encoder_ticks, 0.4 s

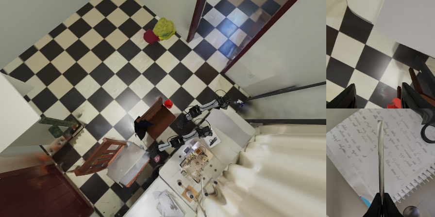R joints 67 131 106 -39 12 24, 250 256 65, 36 31 -88, 63 -77 -1, 5. L joints 67 91 87 -71 -1 41, 128 540 202, 7 24 -97, 44 -88 -19, 46. Camera 7 -146 1779, -16 16 -97, 71 70 0
2805,3534,3249,1609,2186,2326,5,2807,3086,3040,1236,2032,2515,46

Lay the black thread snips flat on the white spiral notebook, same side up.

2793,3657,3442,1522,2205,2359,0,2840,3031,3070,1225,2043,2459,47
